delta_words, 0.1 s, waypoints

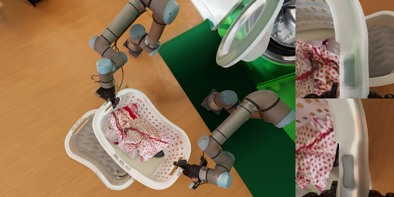R 302 1169 -243, -62 78 8, 49 46 -74, 39. L -104 1171 130, 7 81 -58, -79 41 47, 39. Camera 1700, 10 98 15, 99 -10 0

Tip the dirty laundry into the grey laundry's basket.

R left 7 up 7 away 3 tipnear 1 ccw 1 tipleft 1 close 39 L left 17 up 8 near 14 tipnear 2 ccw 2 tipleft 1 close 38
